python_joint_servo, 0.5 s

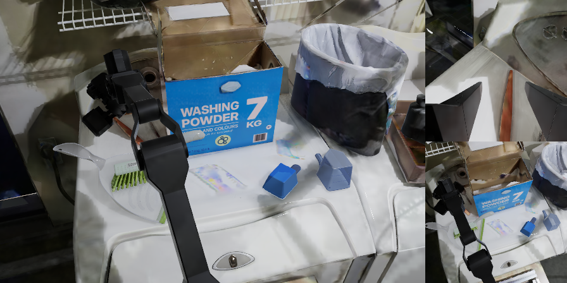R joints 11 138 120 -27 -11 -27, 617 154 77, 65 32 -69, 60 -77 21, 52. Camera -249 49 681, 74 -15 -65, -20 -98 0
arm.servo_j([0.194, 2.406, 2.096, -0.474, -0.189, -0.478])
arm.gripper.move(0.052)

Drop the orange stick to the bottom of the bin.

arm.servo_j([0.163, 2.587, 2.252, -0.440, -0.242, -0.254])
arm.gripper.move(0.051)
